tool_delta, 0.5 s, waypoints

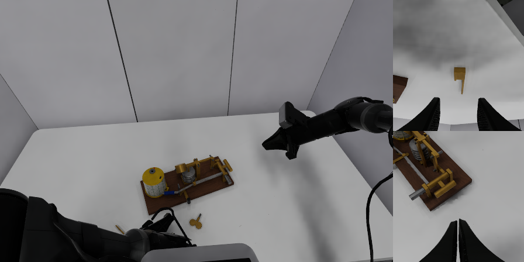R 200 482 450, -69 69 22, 30 0 95, 0. L -155 577 223, -50 76 42, -64 0 -76, 34. Camera 635, -1 69 73, 100 1 0

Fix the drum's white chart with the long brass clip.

R500500500 L511502536500502499501
